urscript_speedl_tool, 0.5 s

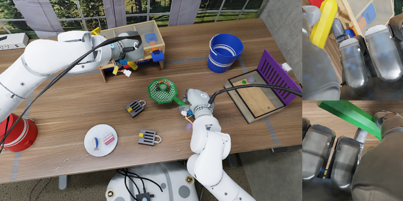R 119 680 341, -19 97 17, -56 4 -83, 15, tips -53 -149 231, -51 -173 232, -23 -143 136, -2 -144 133, 17 -150 125. L -97 543 456, -46 71 54, 72 -6 69, 15, tips -75 151 216, -75 176 218, -45 148 126, -24 151 123, -4 157 116. Camera 772, 0 89 47, 100 1 0

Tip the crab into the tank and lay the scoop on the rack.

speedl(in_tool([0.103, -0.042, -0.026, 0.05, -0.02, 0.16]), a=5) # right
rq_move(255) # right
set_thumb([0.000, 0.000, 0.000]) # right
set_index([0.000, 0.000, 0.000]) # right
set_middle([0.000, 0.000, 0.000]) # right
set_ring([0.000, 0.000, 0.000]) # right
set_little([0.000, 0.000, 0.000]) # right
speedl(in_tool([0.024, 0.071, 0.043, 0.22, 0.06, -0.28]), a=5) # left
rq_move(255) # left
set_thumb([0.000, 0.000, 0.000]) # left
set_index([0.000, 0.000, 0.000]) # left
set_middle([0.000, 0.000, 0.000]) # left
set_ring([0.000, 0.000, 0.000]) # left
set_little([0.000, 0.000, 0.000]) # left
